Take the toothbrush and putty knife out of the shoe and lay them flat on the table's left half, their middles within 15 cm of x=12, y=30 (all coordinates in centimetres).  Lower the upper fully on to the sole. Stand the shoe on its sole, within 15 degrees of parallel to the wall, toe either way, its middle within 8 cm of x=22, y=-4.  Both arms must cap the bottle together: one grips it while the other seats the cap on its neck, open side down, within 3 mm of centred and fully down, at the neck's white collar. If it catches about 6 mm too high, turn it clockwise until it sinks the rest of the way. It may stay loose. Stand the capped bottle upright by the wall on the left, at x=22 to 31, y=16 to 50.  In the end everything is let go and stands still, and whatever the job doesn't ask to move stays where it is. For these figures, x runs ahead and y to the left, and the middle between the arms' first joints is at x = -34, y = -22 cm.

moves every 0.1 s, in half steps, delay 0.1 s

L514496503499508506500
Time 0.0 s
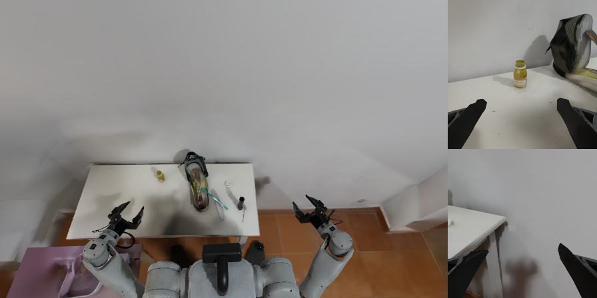C555 R596773365460527588591499541082e578790252 L395774358533528590594499466083e424793251

L526492504498514510500
L557484509493532523500e429462479
L583478513490548533500e395440482
L599476515486558542500
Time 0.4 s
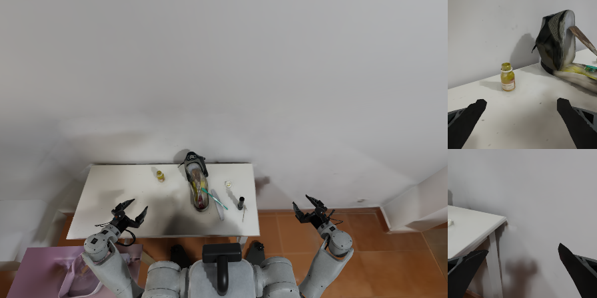C555 R596773365460527588591499541082e578790252 L406771359547536581584510447083e413787252

L603474516486560544500
L605466518490562545500
L605464518490562545500e380360566
L605468518490560545500e386320576
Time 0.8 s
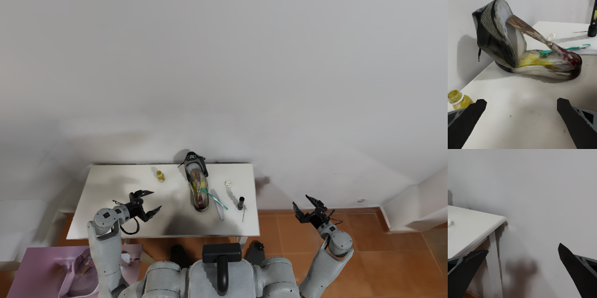C555 R596773365460527588591499541082e578790252 L428765363563558552549524416083e392767261

L601480517487560546500
L601490517489560547494
L602492522490560551494e524450688
L632502531490572553487e550446719
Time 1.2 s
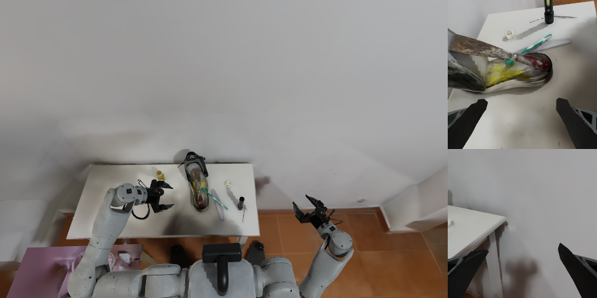C555 R596773365460527588591499541082e578790252 L444765364561575527515523404078e381744278

L668512537490584561490e574398745
L690540540490592570481e604372758
L700566542492598578486e642356765
L691584542495594583481e671352751
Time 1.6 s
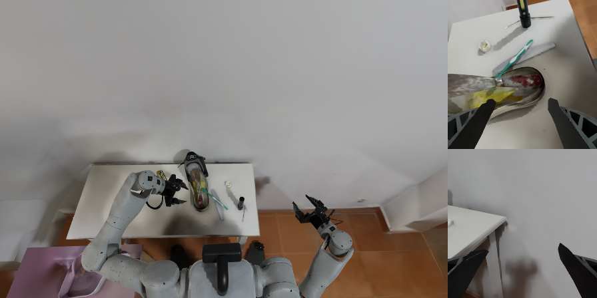C555 R596773365460527588591499541082e578790252 L465770367558581504483517403056e391740302

L675596543497588582488e699358723
L625576537503566568489e676380660
L576546528506542546494e633418590
L529510517504516517500
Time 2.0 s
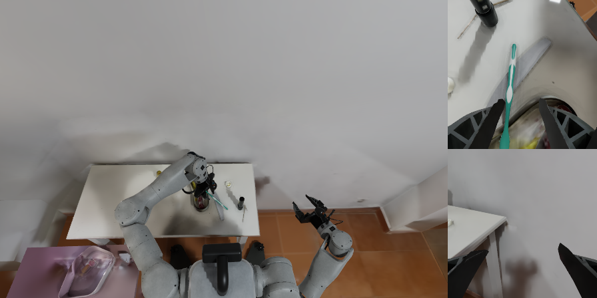C555 R596773365460527588591499541082e578790252 L490785372521597485441501419041e412727329

L505500505
hold
hold
hold
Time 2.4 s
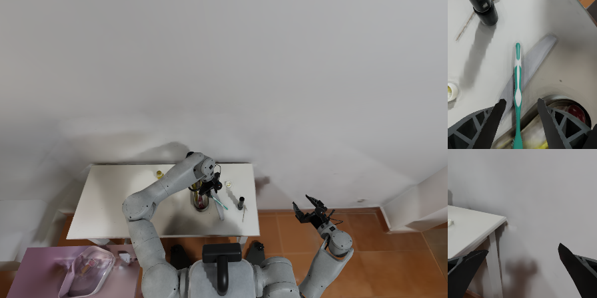C555 R596773365460527588591499541082e578790252 L490785373520597485440500420040e417724332

L502518499
L507536497
L510560494
L510570492e507506504
L507562489500500502489e505496503
